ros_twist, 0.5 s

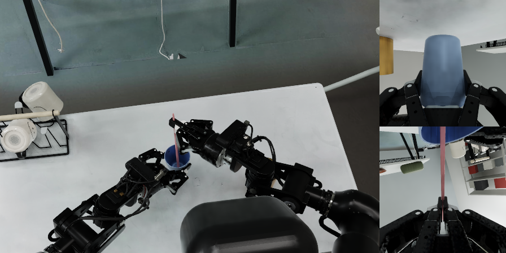R 485 24 212, 71 69 -13, -64 72 28, 4. L 433 20 99, 57 -70 -42, 78 63 0, 65. Camera -55 60 1231, 46 -6 -89, -14 -99 0

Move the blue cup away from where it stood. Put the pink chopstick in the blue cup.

right_twist: {linear: {x: -0.003, y: 0.002, z: -0.018}, angular: {x: 0.00, y: 0.00, z: 0.01}}
right_gripper: {position: 0.059}
left_twist: {linear: {x: 0.000, y: 0.000, z: 0.000}, angular: {x: 0.00, y: 0.00, z: 0.00}}
left_gripper: {position: 0.046}
